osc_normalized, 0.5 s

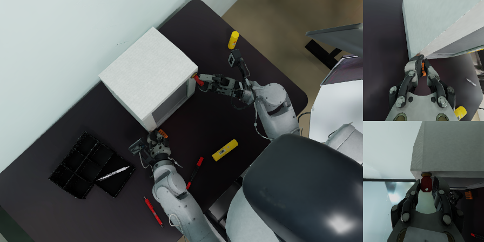R 457 -168 279, 88 48 1, 0 3 -100, 30. L 462 61 79, 77 -43 -47, -17 -85 50, 0. Camera 253 126 1334, 14 -13 -98, -70 -71 0

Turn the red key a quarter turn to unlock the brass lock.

[0.000, 0.001, 0.003, 0.004, -0.001, -0.007, 0.31, 0.000, 0.000, 0.000, -0.001, 0.001, 0.003, 1.00]
